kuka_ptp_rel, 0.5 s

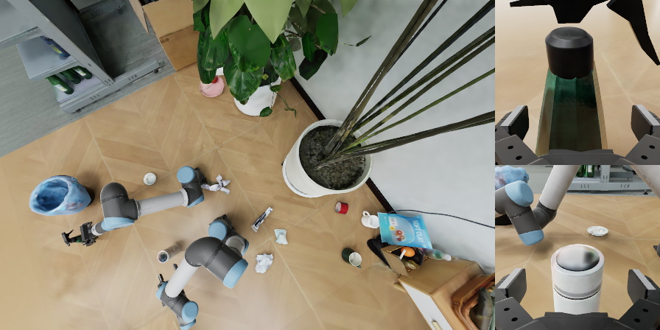R joints -339 -88 120 -72 -156 143, -343 -240 247, -4 97 -25, 100 5 0, 85. L joints -12 -42 102 -218 -90 0, -788 231 114, -91 19 -38, 20 98 0, 85. Camera 222 -190 1437, 12 19 -97, 85 -53 0

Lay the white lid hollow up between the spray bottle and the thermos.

R: GRIP(85.0)
L: PTP_REL {A1 -0.20, A2 -12.67, A3 12.47, A4 0.24, A5 0.18, A6 -0.08}
L: GRIP(85.0)
